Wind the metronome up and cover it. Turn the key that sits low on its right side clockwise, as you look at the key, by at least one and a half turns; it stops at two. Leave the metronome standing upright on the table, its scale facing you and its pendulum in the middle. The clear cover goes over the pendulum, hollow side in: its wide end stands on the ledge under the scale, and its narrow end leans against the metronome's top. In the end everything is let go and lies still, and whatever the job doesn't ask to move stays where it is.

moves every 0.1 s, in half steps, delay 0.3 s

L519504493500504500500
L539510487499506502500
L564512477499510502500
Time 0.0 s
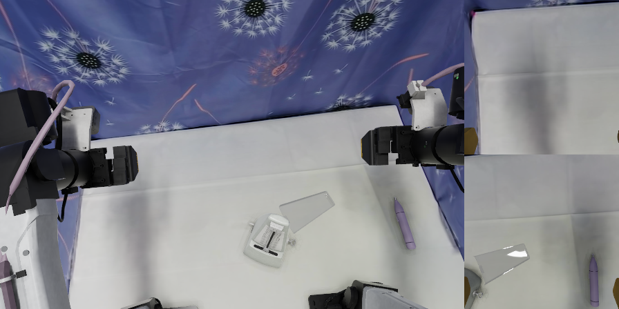C564 R576628318498589545600499505094 L437628308498589545599497510094

L573504470504510502500
L566498471505506503500
L565502473505504503500
L567508474504504502500
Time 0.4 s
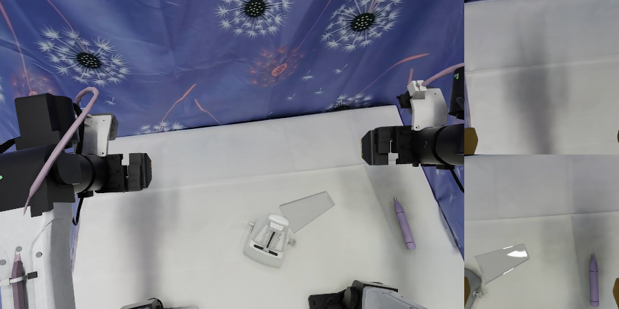C564 R576628318498589545600499505094 L445632305501591542600497504094

L571510471504504502500
L542502480
L542502482504498502500
L551504480504500502500
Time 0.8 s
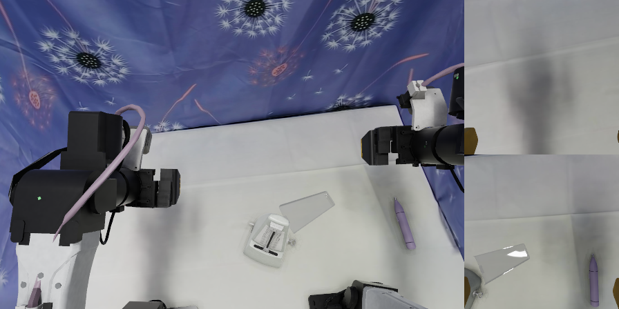C564 R576628318498589545600499505094 L458634301504591541600498495094

L569510475504504502500
L570510473504504502500
L570508473504502500500
L569508475504500500500
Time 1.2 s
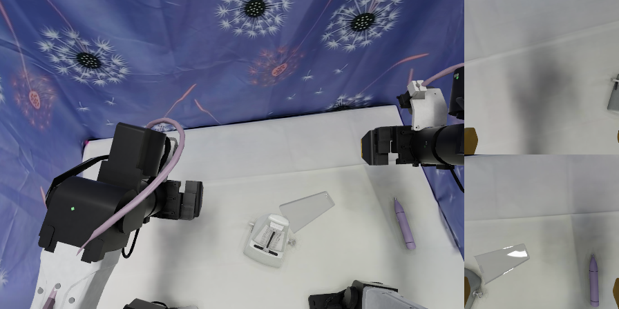C564 R576628318498589545600499505094 L469636297505592539599499489094

L542504486504496500500
L543506489504496500500
L554512488504500502500
L571516480502504501500
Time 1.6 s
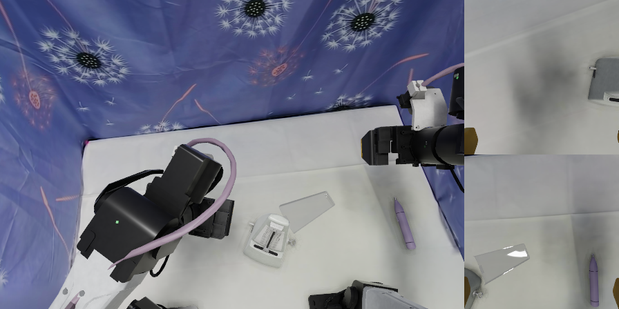C564 R576628318498589545600499505094 L482639291508592538598499482094

L574518479501504503500
L574518479502502501500
L575516480502502501500
L549506490
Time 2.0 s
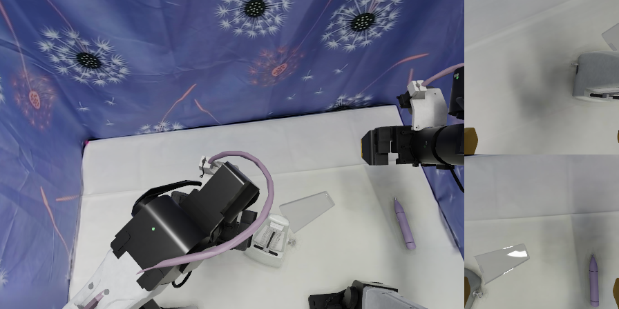C564 R576628318498589545600499505094 L492641288509592537597500476094

L545502492503498497500
L547496493507500494500
L553496491506504496500
L547494493506502496500
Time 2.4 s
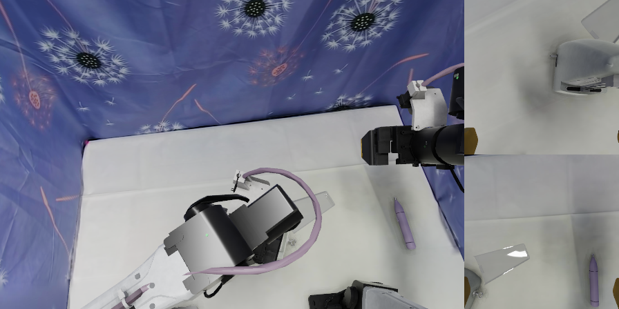C564 R576628318498589545600499505094 L503646283508594534596502472094

L540488499507500494500
L535482501508500493500
L531482504507500494500
L530482503507502494500
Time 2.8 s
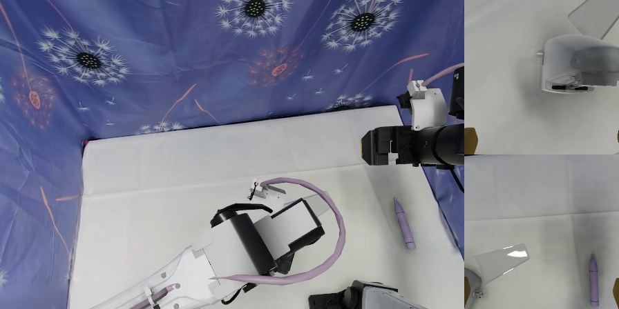C564 R576628318498589545600499505094 L510649281508594533595503469094

L530484503505502494500
L528484502505502494500
L530482503505502494500
L528482502505500494500
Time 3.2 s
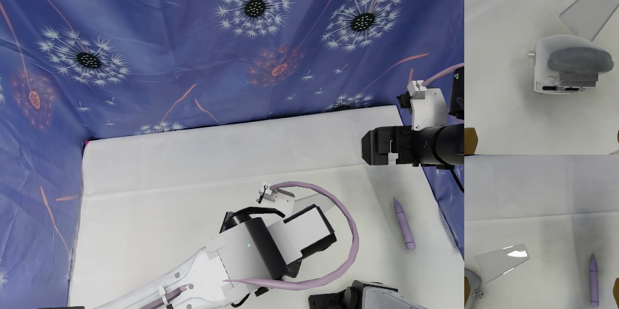C564 R576628318498589545600499505094 L513649279508594533595503468094

L522482504506500492500
L517480506508500493500
L513480506507500494500
L511482505507500494500
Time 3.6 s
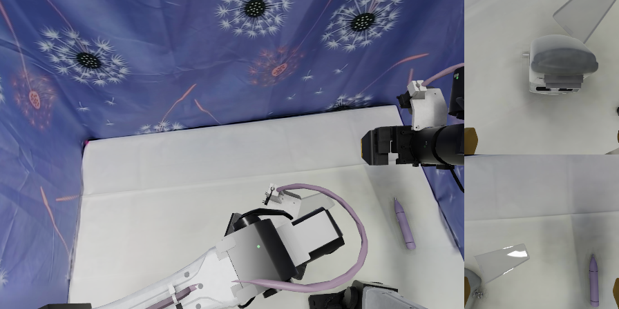C564 R576628318498589545600499505094 L516650279509594533594503467094

L511482505507500494500
L508484506504500495500
L505488504
L503494503
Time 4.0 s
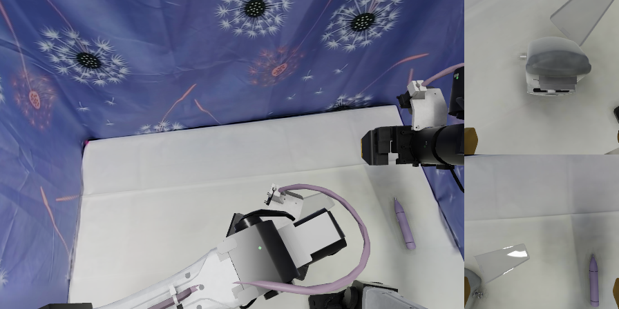C564 R576628318498589545600499505094 L517649279510594534594502467094

hold
hold
R497504501506492496500 L509514513
R495510502513484491500 L519530526500504500500
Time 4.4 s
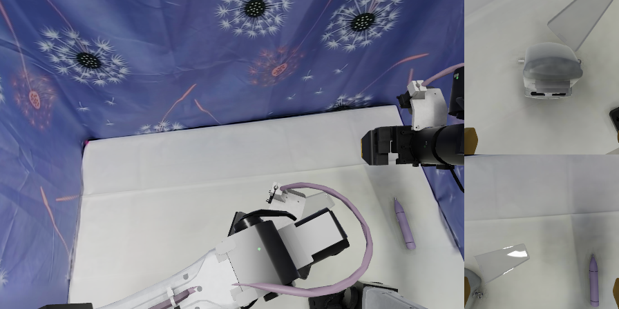C564 R576628318498589545600499505094 L517647280511593535594501467094

R493512501522474486500 L517558534
R489506495525468483500 L506584534497506507500
R488500492522472486500 L493584521492506512500
R485504495522468486500 L490576513491506514500
R482508501525464483500 L492570512491504509500
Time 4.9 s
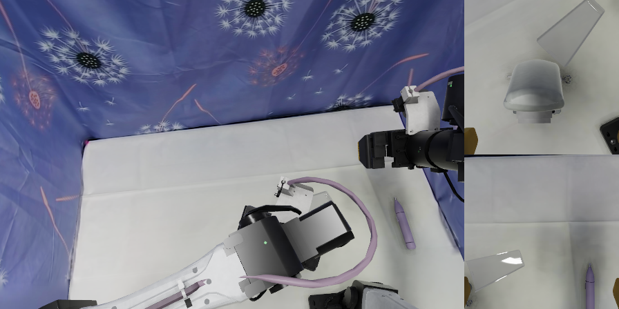C564 R576631319499586551599494512094 L523650284517591539594497467094

R480512500528460482500 L490568511492504507488
R479512497529458480500 L486566507491504509488
R479512497529456480500 L485550500491504509490
R479512497529456480500 L486536496492504507500
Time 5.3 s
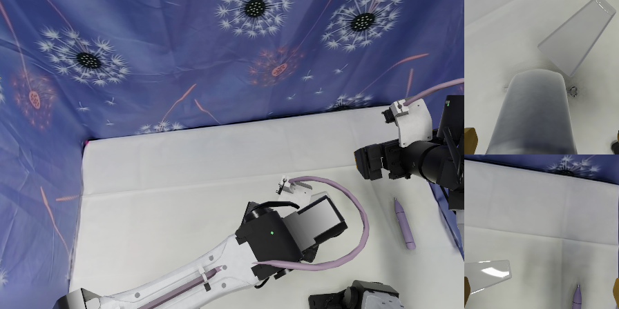C564 R575633320498579561596483524094 L524659288516591539594498466091

R481512498529456480500 L485528493492502507492
R479512497532456479500 L485526493493502506493
R478512499532454479500 L485526493493502506460
R477514498530454479500 L485526493492502507460
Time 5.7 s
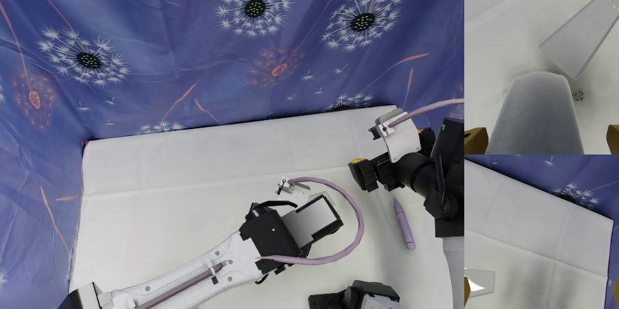C564 R573636320492569572587469539094 L524663290515591538594499465078

R475514497530454479500 L491520491491502505460
R475512497532454479500 L491520491492502503460
R475510497532454479500 L491520491492500503460
R473510496532452479500 L493520492492500503490
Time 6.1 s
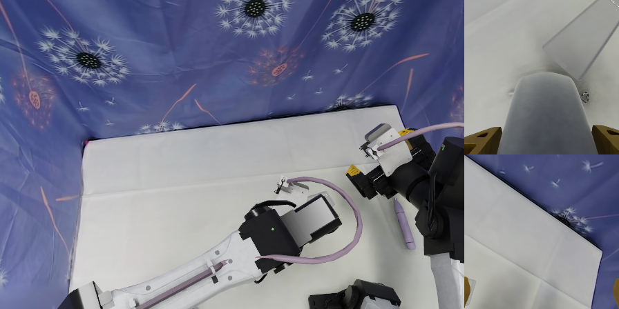C564 R571640321484558580574453549094 L524664290514591539594501465059

R471512495532452479500 L489500490492500503490
R471510495533452480500 L485480489492500503490
R471510495533452480500 L485450491492500503490
R471508495533454480500 L483422494
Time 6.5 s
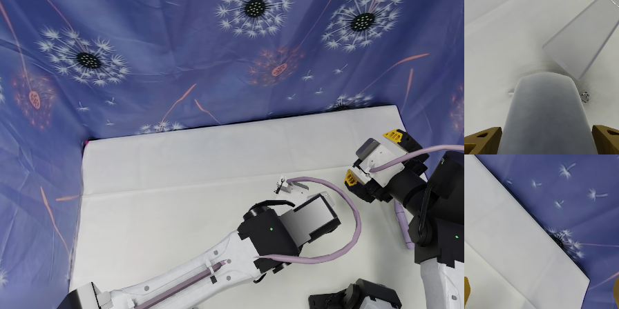C564 R569644322474548584558438553094 L523664290514591539593501464059

R475504493524464487500 L499424506503500493490
R477506494523466489500 L502418543510502483490
R480506495526466488500 L489416566512502479490
R482508496521470488500 L483418565513502482490
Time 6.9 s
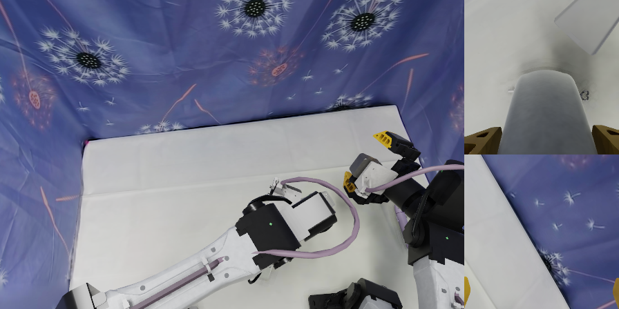C564 R567646322461538584540425552094 L518662286506595529593505464059

R477510494521470488500 L480424568512506484490
R474510495523470489500 L479430570510510483490
R474512495523470489500 L475432577511512481490
R469516495521470488493 L474436580510512483490
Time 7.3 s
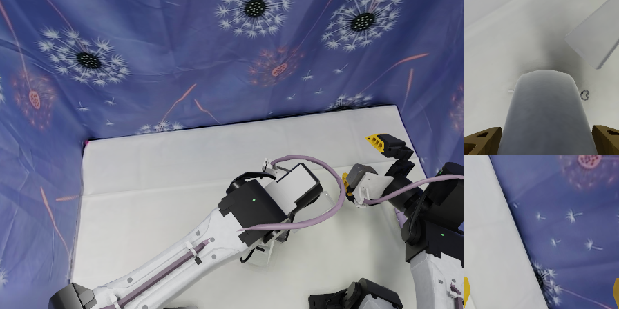C564 R565648323452532582528417549094 L514658294510595528594500466059

R463516494521468488493 L477438582510514483490
R459516494521468488500 L481438579511514481490
R449518492521468488491 L479438578511516481490
R442520491523468489492 L479436578509516480490
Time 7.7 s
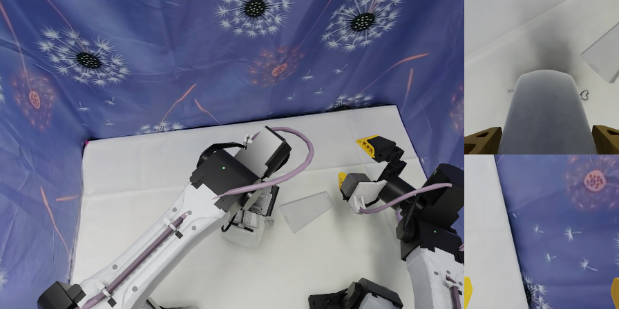C564 R562651323444527578516411542090 L507655306515595526594495466059

R442522493521470488500 L479436578510514483490
R433528493518468489489 L479436578510514483490
R425530491521468488489 L479436578511514481490
R434528491517474488494 L487438567513514482490
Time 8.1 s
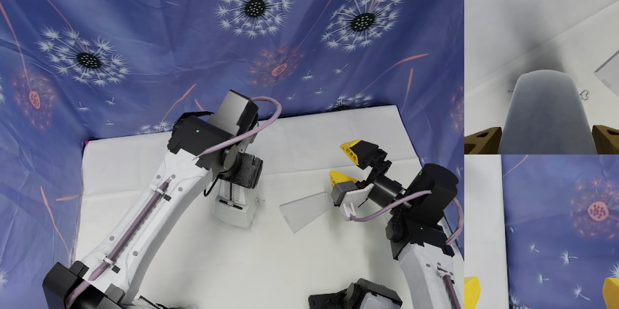C564 R555654323435522573503405532080 L500653318520595524593489464059

R434534494514476489486 L493440554515514483490
R430534498517478486486 L498440543514512484490
R429536500515480487493 L500440538513510486490
R430538498515480487486 L506444529515508487490
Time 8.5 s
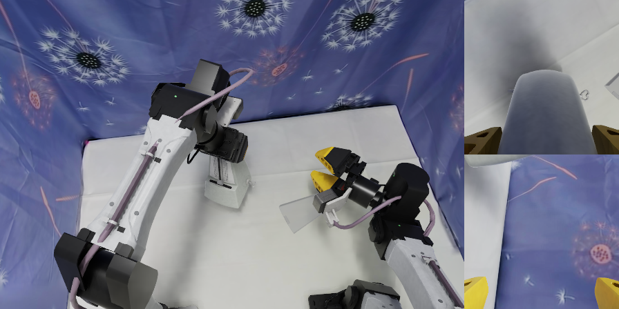C564 R544658322425519563492402520066 L494651330525594521591484462059

R437534502517482488487 L509448518514506489490
R442534502515484487494 L514448509514506489490
R453528500511488490500 L514448509513504491490
R462522502511492490490 L514448509513502491490
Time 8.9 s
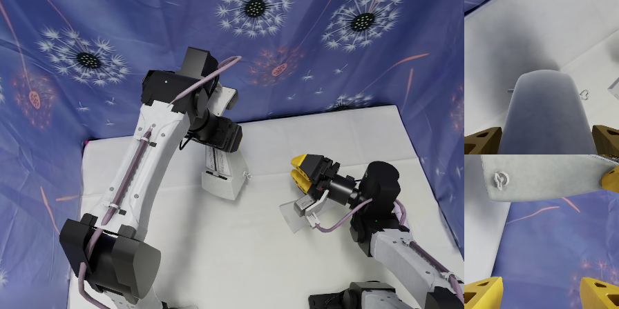C564 R531663322417518554484402508047 L492650334528594520590481460059

R468516503510494492490 L511448510513502491490
R472512503508494493494 L510456507512502492490
R479508503507496494500 L507470503509500495490
R481502507509496495500 L503482499
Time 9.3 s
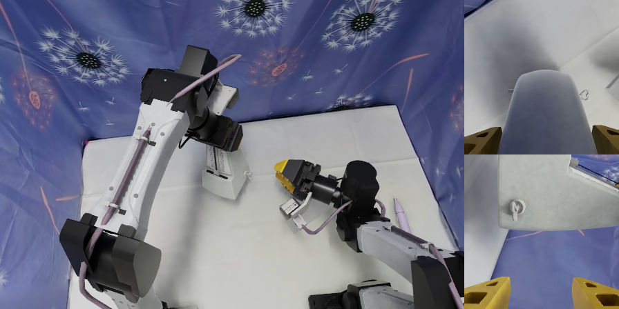C564 R523667322414519548479402500037 L492649335530593520589481458059

R481500507511496496500 L501484498
R479498508510494498500 L501484498
R479496508510494498500 L501486498
R483494508507496499500 L501488498
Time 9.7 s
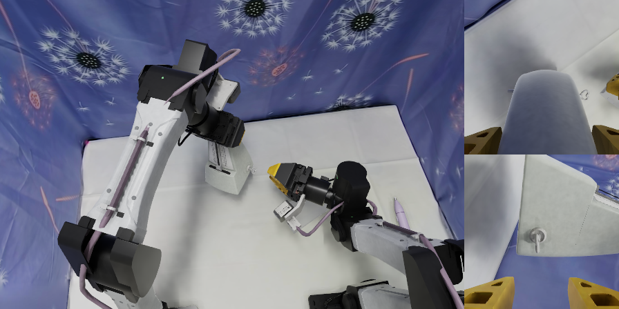C564 R520670321413521546476403498034 L493646336532592523588480457059

R489488510507498499500 L502490496
R492486512507500499500 L501490498
R494484513507500499500 L499490497
R494484513506500501500 L498496499
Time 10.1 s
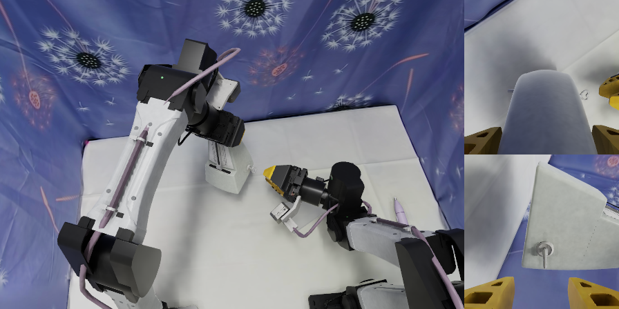C564 R518672321412521544475403496034 L493645336532592523588480457059

R492484512506498501500
R493486510
R497490507
R498498504
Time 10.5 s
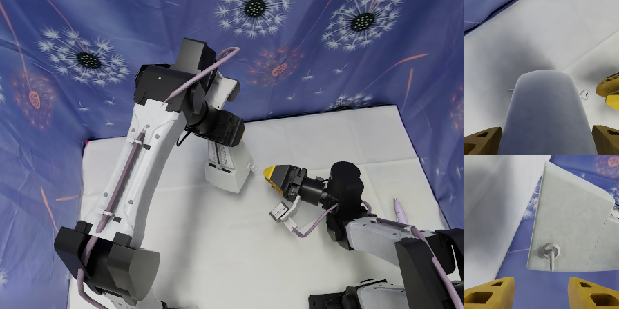C564 R518671321413521544474403495034 L493644336533591525588480457059

hold
hold
hold
hold
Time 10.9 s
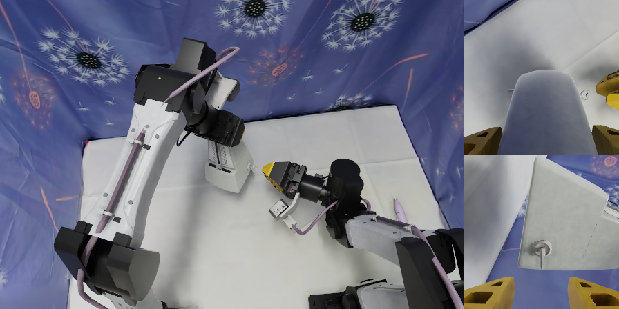C564 R517670322412520544475404493034 L493644336533591525588480457059

R488500503
R477502507
R475502511
R483500512
R488500512497506501494
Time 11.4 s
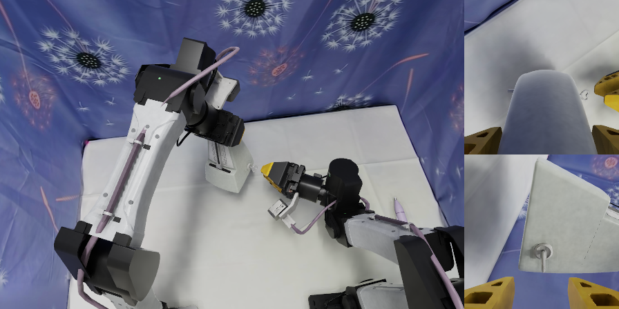C564 R516670322412520543474404492034 L493644336533591525588480457059

R490500513497506501494
R490502513
R487502514
R488502512
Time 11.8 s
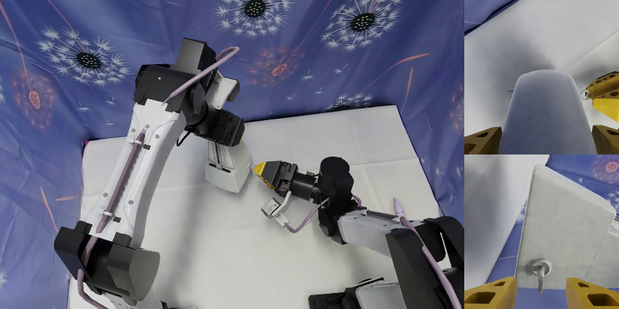C564 R512671323412520542474404492030 L493644336532591525588480457059

R493500510498504504471
R498498508498504504471
R500500504497504503491
R503500503
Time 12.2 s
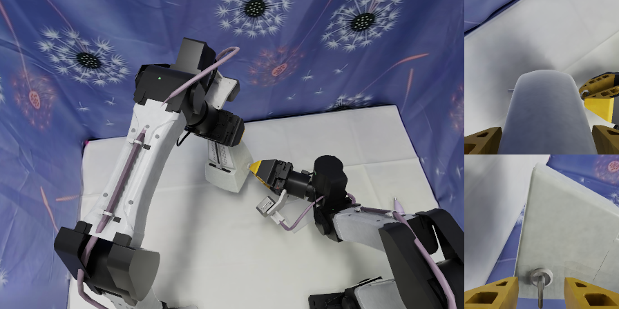C564 R510671325412521543474404491019 L493644336532591525588480457059

hold
hold
R501500503457512522496
R501500503414520542496
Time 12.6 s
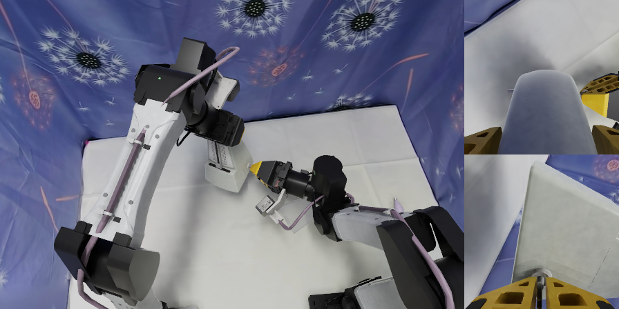C564 R510671325412520543474404492004 L493644336532591525588481457059

R501500503383528558496
R502500501366532566496
R502500501358534569496
R502502501353534571496
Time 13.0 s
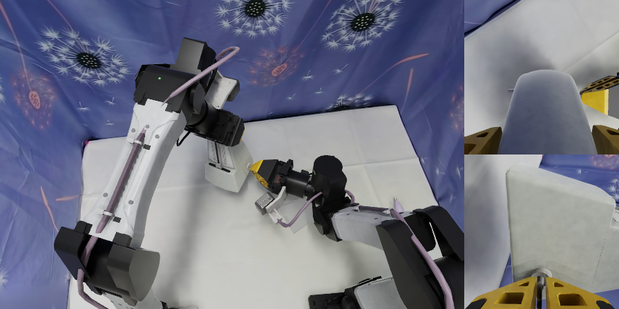C564 R510671325412519543485402514004 L493644336532591525588481457059

R502500501352534572496
R502502501349536573496
R502502501349534573496
R502502501349534573496
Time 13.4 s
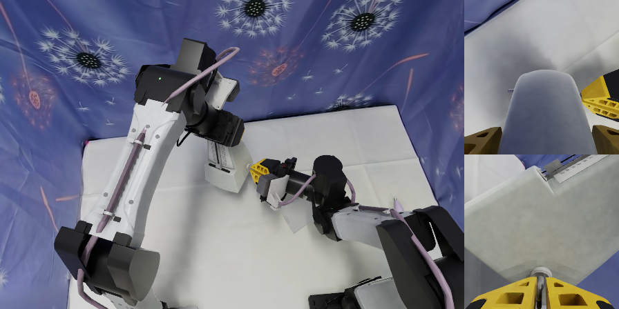C564 R509671325412520544521434572004 L493644336532591525588481457059

R503502499349534573496
R503502499348534575496
R503502499348534575496
R501502498348532575496
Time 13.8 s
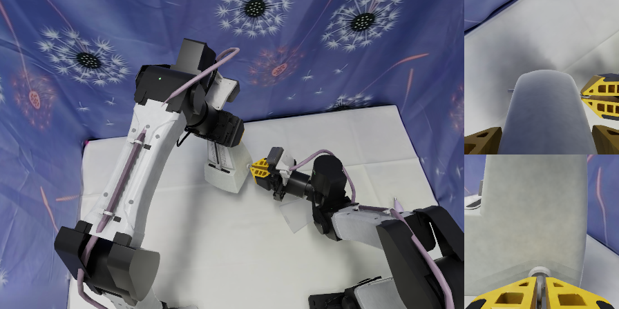C564 R509671325413521545547507588004 L493644336532592524588481457059

R501502498349532573496
R502502496351532574496
R501500498351532574496
R502498496350532576496
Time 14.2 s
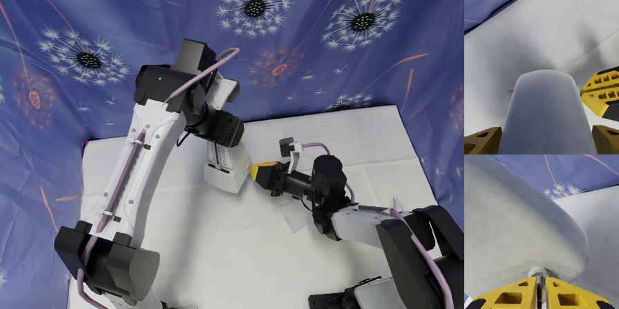C564 R510671326414522545544577546005 L493644335532592524588481457059

R500496496393522554524
R500496496436512534524
R499496497470504517516
R500496496487502509500
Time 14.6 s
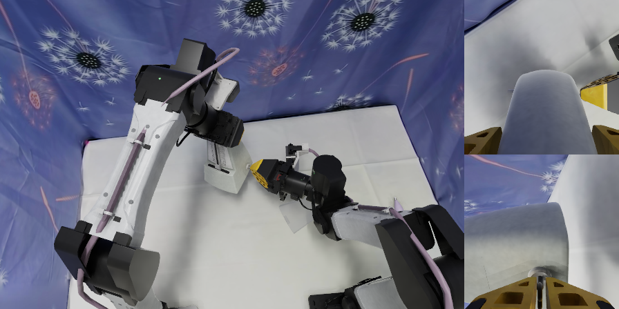C564 R510671326413523544513596475008 L493644335532592524588481457059

R500496496494500504500
R500498496
R500500496540488481500
R500498496580480460500
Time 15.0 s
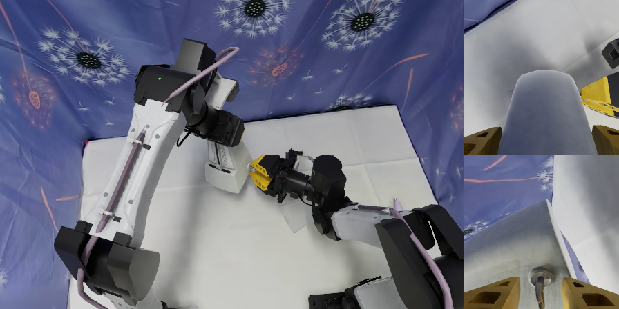C564 R510671326413523544501590456027 L493644335532591524589480459059

R502498496615472443500
R501498498631468435500
R501498498640466431500
R501498498644466428500
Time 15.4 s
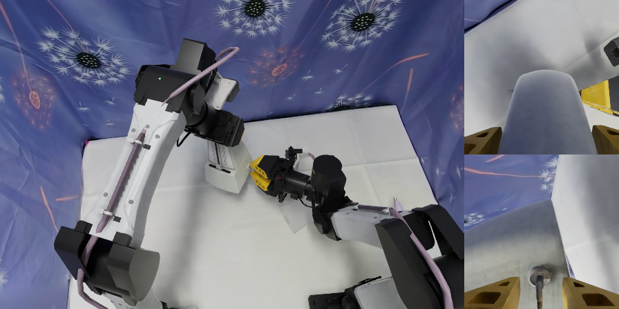C564 R510671326413523544511595472027 L493644335532591524589480458059

R503496499646466427500
R503496499646466427500
R502494501648466428500
R502492501648466428500
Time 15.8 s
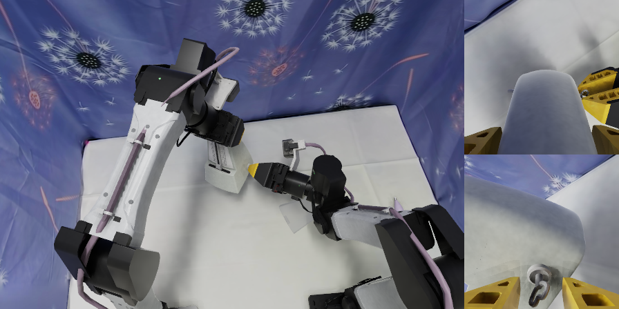C564 R509671325413523544541584536027 L493644335532591524588480458059

R502492501648466428500
R500492500648466428500
R500492500648466428500
R500492500648466428500
